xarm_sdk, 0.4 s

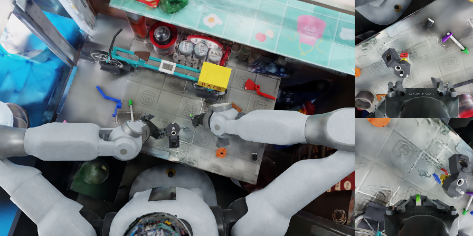R 353 -121 76, 23 29 -93, -25 94 23, 11. L 328 14 154, 30 -30 -91, 71 70 0, 65. Camera 160 -41 1182, 17 -1 -98, -6 -100 0
right.set_servo_cartesian([352.7, -120.9, 76.2, 166.0, 16.9, -169.0])
right.set_gripper_position(92)
left.set_servo_cartesian([328.3, 14.1, 153.8, -179.9, 25.0, 134.6])
left.set_gripper_position(542)

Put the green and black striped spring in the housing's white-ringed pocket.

right.set_servo_cartesian([340.6, -133.7, 100.4, 151.4, 10.4, -169.0])
right.set_gripper_position(0)
left.set_servo_cartesian([328.1, 13.9, 153.8, -180.0, 25.0, 134.7])
left.set_gripper_position(548)
